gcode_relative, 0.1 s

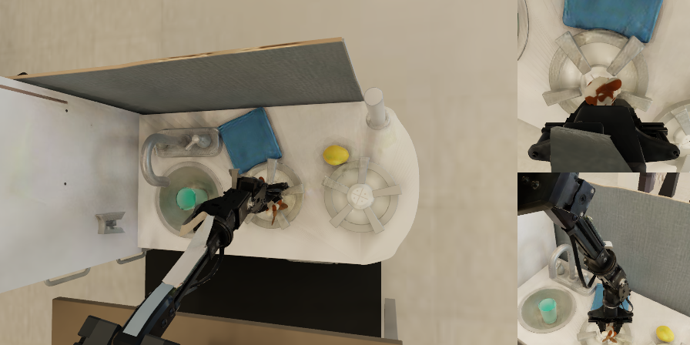R 315 -43 53, -2 0 -100, 55 -83 -1, 22. Camera 353 -246 732, 2 31 -95, 2 -95 -31

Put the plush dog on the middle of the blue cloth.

G91 G1 X11.9 Y5.8 Z-1.3 A0.3 B0.1 C-2.1 S20.4
